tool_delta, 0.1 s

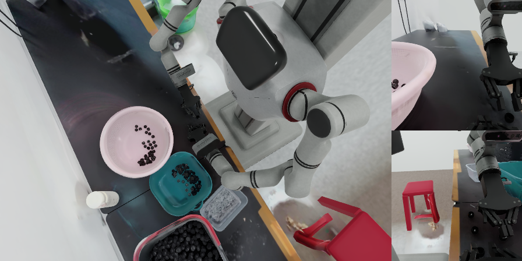R 2 1014 342, 45 50 -74, -86 0 -52, 22. L -22 1018 283, -48 47 74, 84 -1 54, 3. Camera 1046, 0 97 25, 100 0 0

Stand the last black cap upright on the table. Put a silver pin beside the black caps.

R500500493500500500499 L498498499500499500503
